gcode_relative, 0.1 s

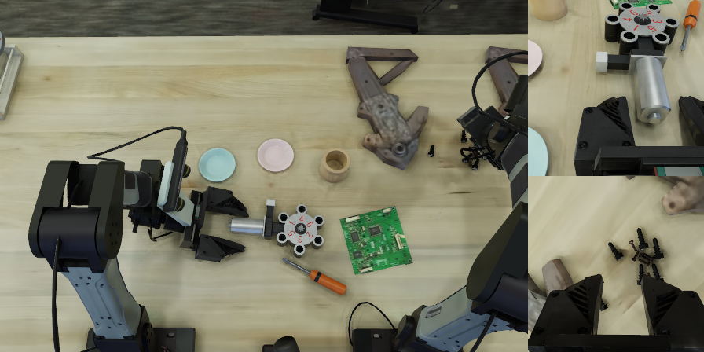R 403 -419 70, 46 -20 -86, -73 -64 -24, 42. L 226 66 13, -9 -94 -32, -100 8 4, 58. Camera -14 7 893, 38 1 -93, 1 -100 -1

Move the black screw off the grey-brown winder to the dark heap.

T1 G91 G1 X4.2 Y7.7 Z-0.2 A4.3 B3.7 C-9.2 S47.4
T2 G91 G1 X0.4 Y1.6 Z12.2 A0.0 B-0.1 C-0.2 S58.3
